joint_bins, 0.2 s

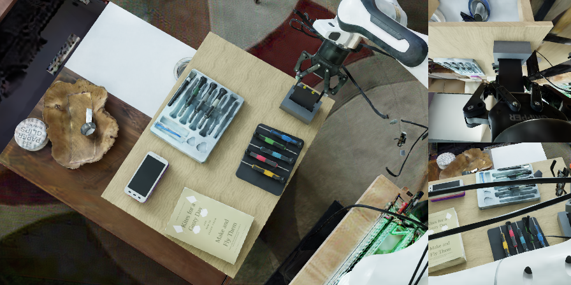R joints -81 71 49 -76 -15 91 -135, 450 -320 335, -11 76 -65, -99 -15 -1, 67. Camera 331 192 1643, 16 -17 -97, -74 -68 0

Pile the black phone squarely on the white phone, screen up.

121 115 136 108 127 137 136 77
